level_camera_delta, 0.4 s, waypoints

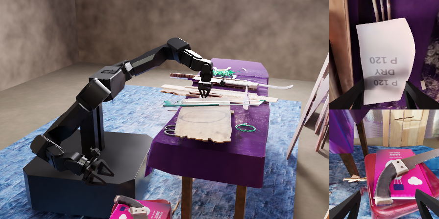R -238 804 1354, 90 37 -24, -25 -1 -97, 74. L 222 631 1933, -3 100 -1, -29 -2 -96, 54. Base. Camera 661, 0 34 94, 100 0 0

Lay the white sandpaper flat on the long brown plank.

R500499500499500499501 L520470490499499498460 B500500500
